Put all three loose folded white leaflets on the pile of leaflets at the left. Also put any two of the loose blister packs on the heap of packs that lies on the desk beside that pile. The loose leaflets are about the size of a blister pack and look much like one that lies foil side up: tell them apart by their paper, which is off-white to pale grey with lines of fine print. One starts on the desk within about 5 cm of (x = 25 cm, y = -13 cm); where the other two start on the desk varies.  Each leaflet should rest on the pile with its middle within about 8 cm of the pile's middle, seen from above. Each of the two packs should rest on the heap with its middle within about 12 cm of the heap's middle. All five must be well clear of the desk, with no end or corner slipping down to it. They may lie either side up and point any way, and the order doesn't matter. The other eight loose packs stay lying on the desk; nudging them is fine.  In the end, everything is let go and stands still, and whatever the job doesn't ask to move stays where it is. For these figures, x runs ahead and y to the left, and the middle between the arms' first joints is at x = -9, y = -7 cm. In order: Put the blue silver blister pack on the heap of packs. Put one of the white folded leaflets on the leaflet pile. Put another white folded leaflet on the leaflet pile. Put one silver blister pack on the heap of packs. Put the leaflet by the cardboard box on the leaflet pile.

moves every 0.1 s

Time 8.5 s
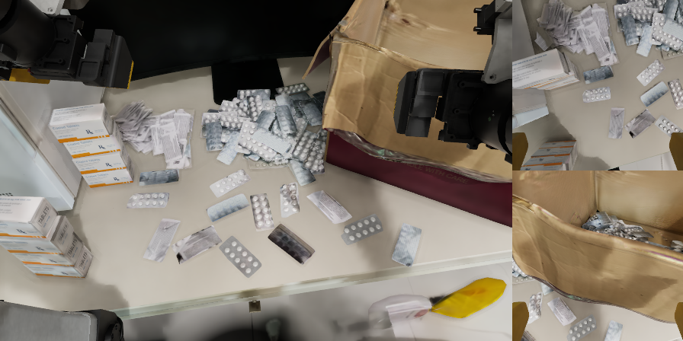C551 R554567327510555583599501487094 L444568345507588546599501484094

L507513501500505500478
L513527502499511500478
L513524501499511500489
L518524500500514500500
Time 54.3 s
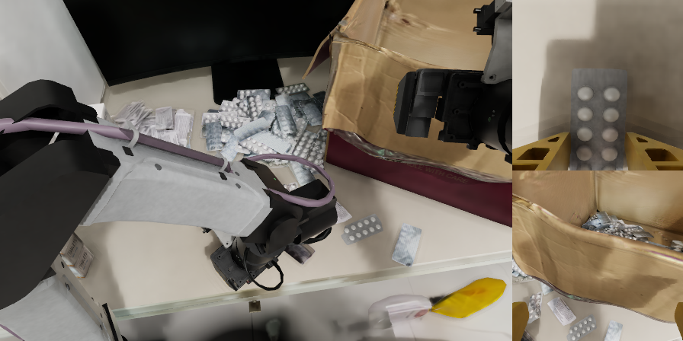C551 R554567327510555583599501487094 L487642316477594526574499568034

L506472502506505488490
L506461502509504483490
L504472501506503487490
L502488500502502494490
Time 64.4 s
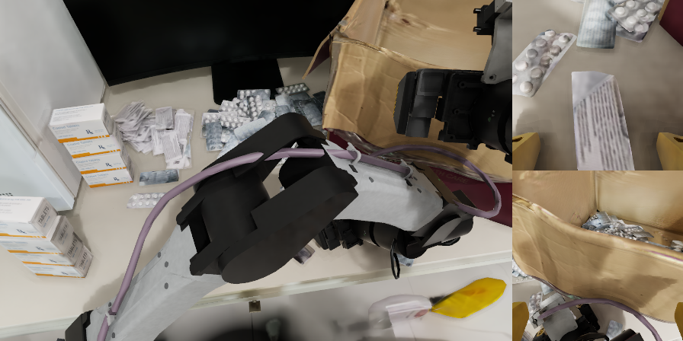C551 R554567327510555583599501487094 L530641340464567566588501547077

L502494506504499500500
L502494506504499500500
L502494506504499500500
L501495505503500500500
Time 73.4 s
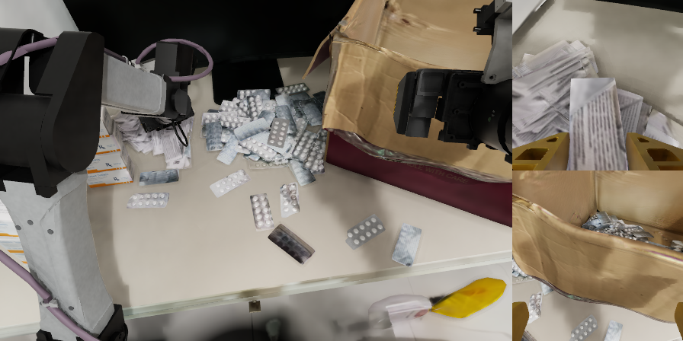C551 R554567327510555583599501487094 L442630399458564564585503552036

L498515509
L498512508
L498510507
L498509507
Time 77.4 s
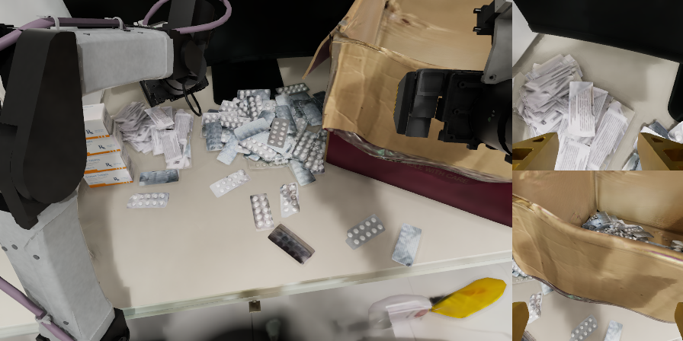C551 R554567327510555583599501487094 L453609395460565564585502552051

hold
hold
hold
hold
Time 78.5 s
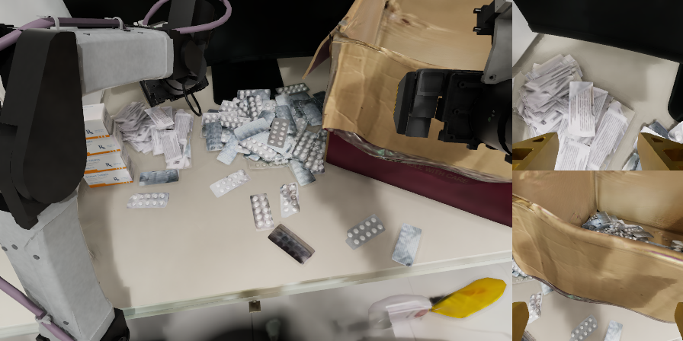C551 R554567327510555583599501487094 L453609395460565564585502552051

done
